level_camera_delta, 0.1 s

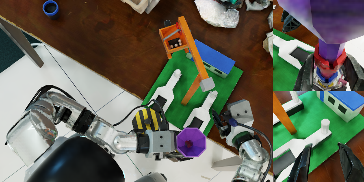R 228 919 173, -30 52 80, 94 3 33, 38. L 127 917 77, 97 26 0, 0 2 -100, 40. Camera 987, 0 97 24, 100 0 0

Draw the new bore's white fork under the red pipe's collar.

R497493503502497499501 L498503499500500501460
